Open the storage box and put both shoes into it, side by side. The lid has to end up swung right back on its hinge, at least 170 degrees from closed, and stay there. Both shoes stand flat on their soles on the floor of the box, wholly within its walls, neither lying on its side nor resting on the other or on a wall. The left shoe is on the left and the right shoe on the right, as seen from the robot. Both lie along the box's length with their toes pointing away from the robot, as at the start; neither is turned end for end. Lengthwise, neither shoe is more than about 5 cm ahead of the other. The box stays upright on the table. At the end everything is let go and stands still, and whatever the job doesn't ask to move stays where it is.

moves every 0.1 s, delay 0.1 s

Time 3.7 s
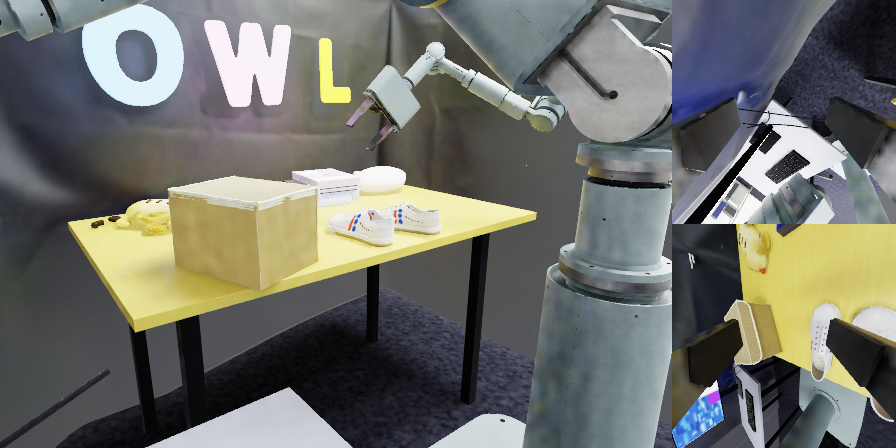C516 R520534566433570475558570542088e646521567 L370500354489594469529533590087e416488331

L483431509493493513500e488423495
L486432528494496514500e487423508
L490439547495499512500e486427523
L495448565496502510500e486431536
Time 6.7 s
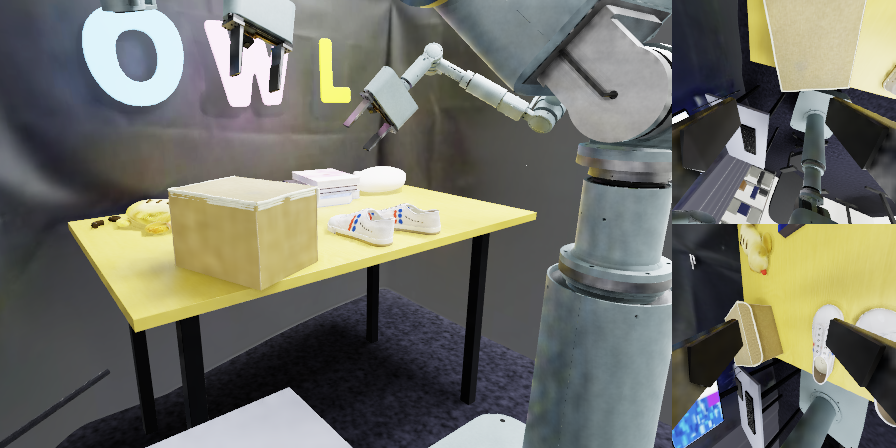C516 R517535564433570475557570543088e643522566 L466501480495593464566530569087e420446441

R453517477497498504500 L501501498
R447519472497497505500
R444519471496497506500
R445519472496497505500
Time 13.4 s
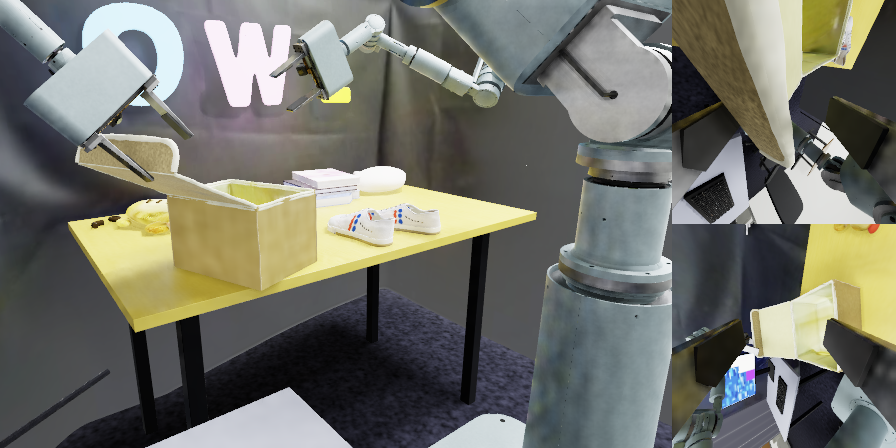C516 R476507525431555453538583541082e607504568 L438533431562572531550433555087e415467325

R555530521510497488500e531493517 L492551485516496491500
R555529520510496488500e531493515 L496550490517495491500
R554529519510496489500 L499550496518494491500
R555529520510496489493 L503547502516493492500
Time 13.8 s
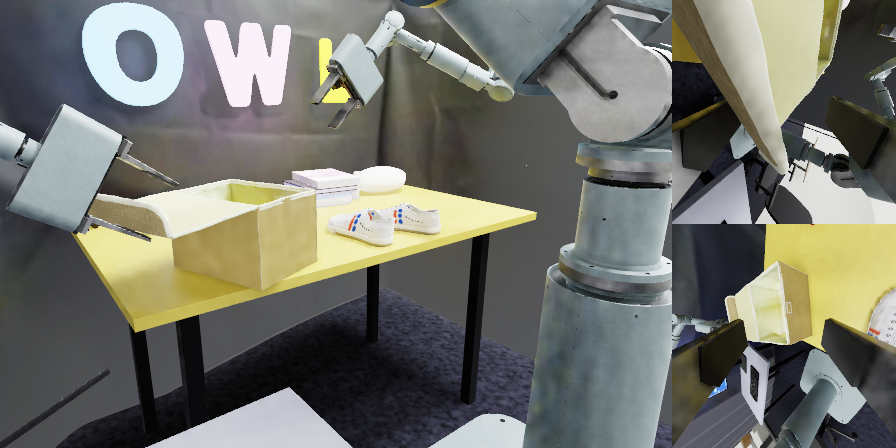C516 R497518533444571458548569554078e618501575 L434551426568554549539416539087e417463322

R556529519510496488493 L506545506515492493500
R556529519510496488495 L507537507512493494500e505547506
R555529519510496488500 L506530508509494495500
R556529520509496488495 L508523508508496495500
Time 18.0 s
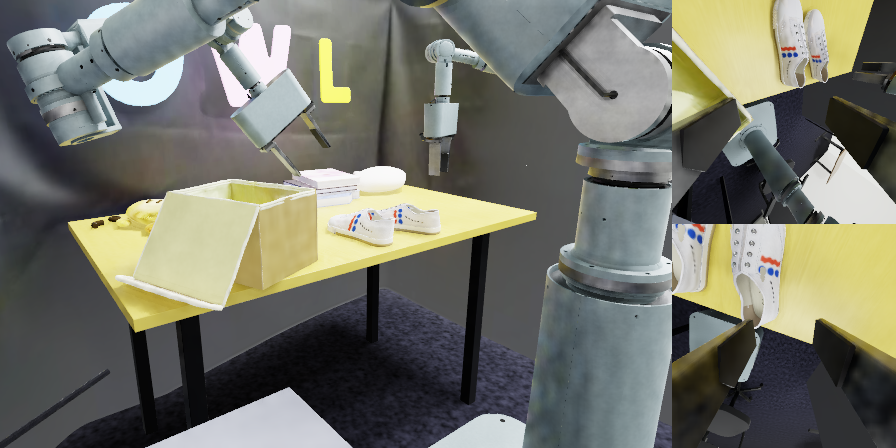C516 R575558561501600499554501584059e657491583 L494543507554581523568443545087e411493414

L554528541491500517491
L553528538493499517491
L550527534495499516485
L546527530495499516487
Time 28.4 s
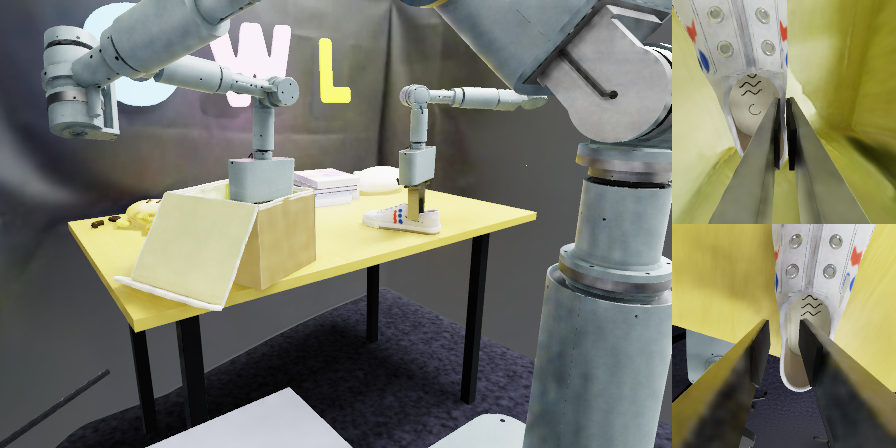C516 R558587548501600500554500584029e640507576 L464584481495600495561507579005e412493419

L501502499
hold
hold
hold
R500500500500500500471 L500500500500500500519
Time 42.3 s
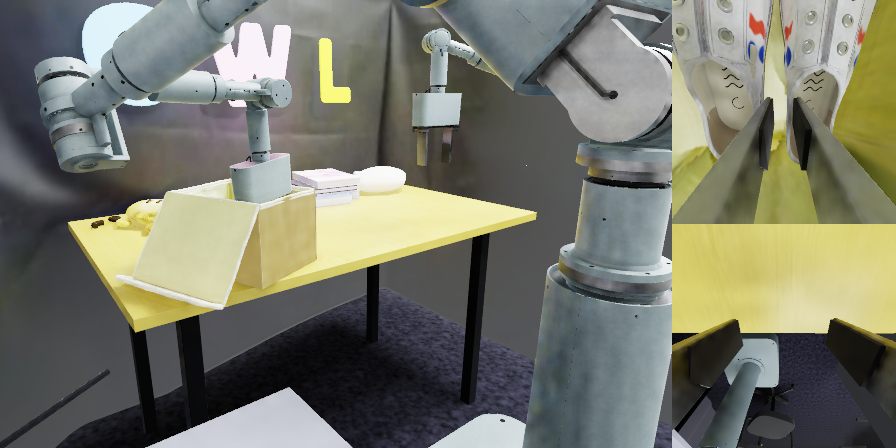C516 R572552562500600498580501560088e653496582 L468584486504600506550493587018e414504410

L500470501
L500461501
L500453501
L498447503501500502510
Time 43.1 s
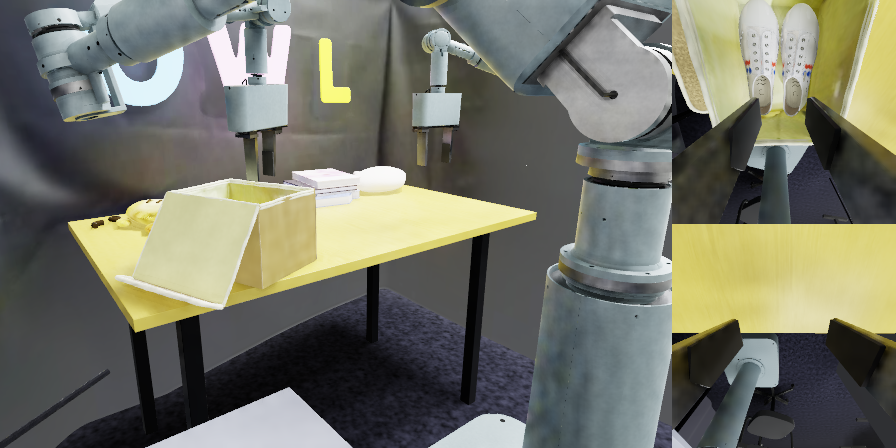C516 R572552562500600498580501560088e653496582 L465547486499600506550495586044e409486418

L491467502501501506521
L494477501500501505515
L496484502501501503508
L499492501
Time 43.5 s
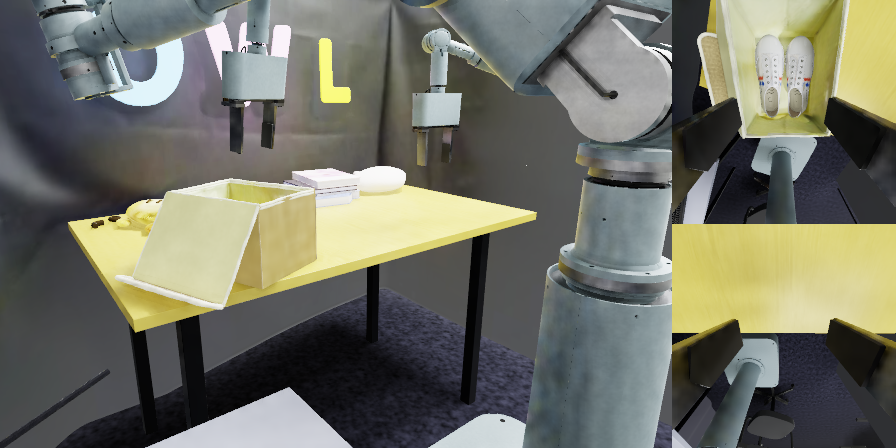C516 R572552562500600498580501560088e653496582 L461532486489599507552500585086e410479424

L500498500
hold
hold
hold
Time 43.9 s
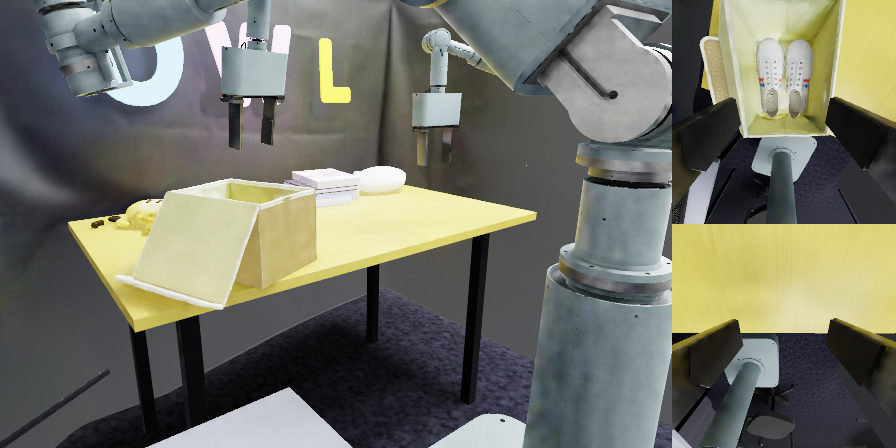C516 R572552562500600498580501560088e653496582 L461531486489599507553500585087e409478424

hold
hold
hold
hold
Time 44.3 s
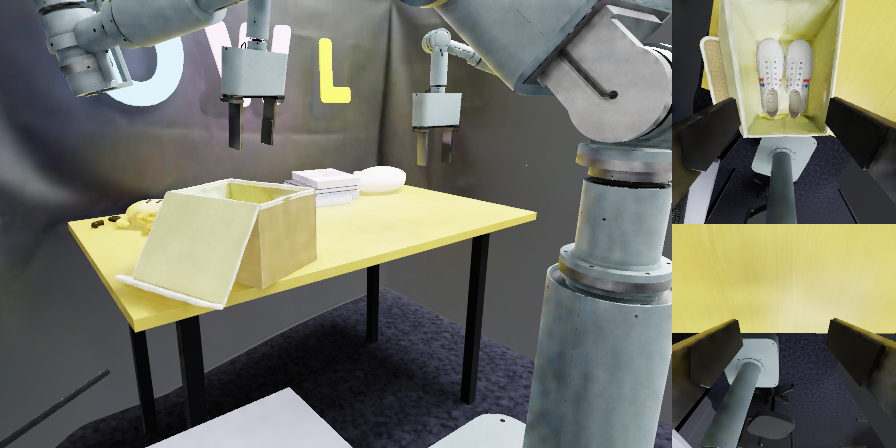C516 R572552562500600498580501560088e653496582 L461531486489599507553500585087e409478424

hold
hold
hold
hold
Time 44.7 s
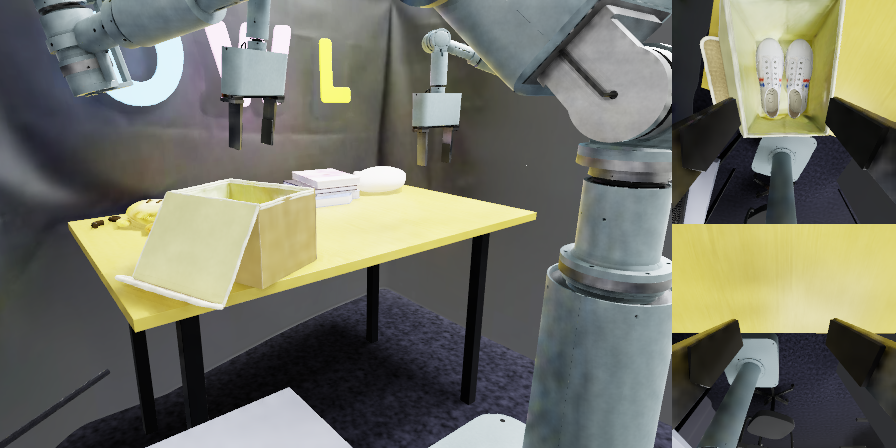C516 R572552562500600498580501560088e653496582 L461531486489599507553500585087e409478424

hold
hold
hold
hold
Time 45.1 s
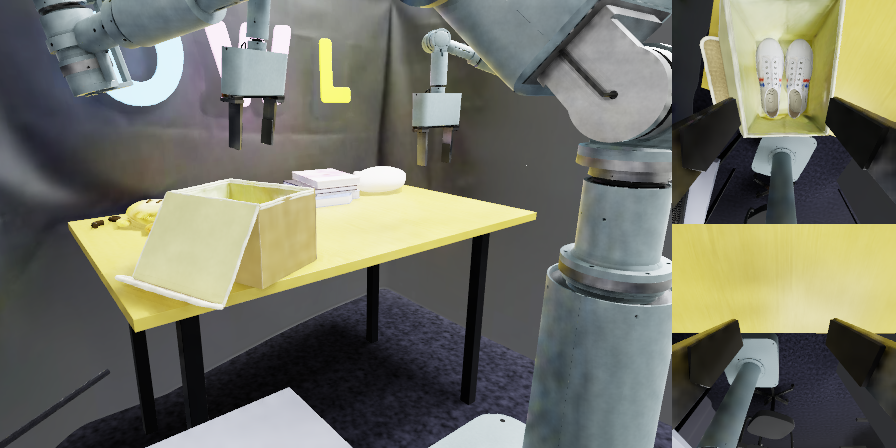C516 R572552562500600498580501560088e653496582 L461531486489599507553500585087e409478424

done
